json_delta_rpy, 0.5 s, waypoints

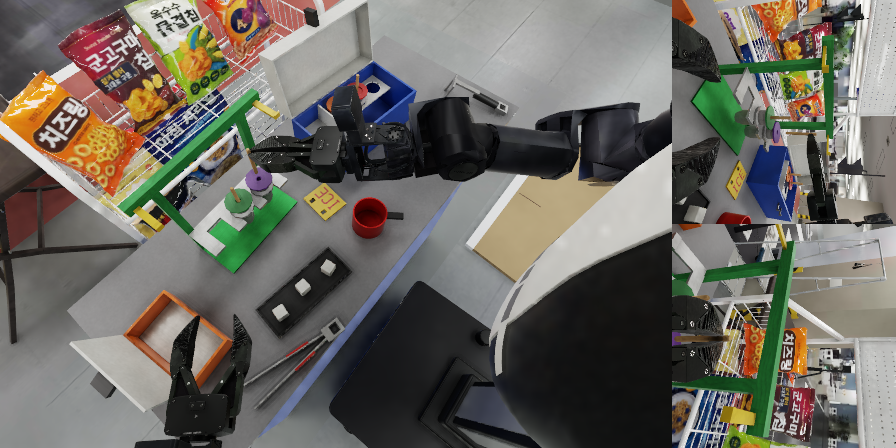R 542 4 201, 86 47 -21, 48 -88 0, 6. L 408 252 135, 65 -74 -17, -75 -66 0, 61. Camera 197 207 704, 26 -33 -91, -79 -62 0

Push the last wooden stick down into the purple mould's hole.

{"right": {"position": {"x": 1.2, "y": -0.6, "z": -15.0}, "rotation": {"roll": 0.1, "pitch": 0.2, "yaw": -0.2}, "grip": 0.00}, "left": {"position": {"x": -0.1, "y": -0.2, "z": 0.2}, "rotation": {"roll": 0.3, "pitch": 0.0, "yaw": 0.3}, "grip": 0.64}}
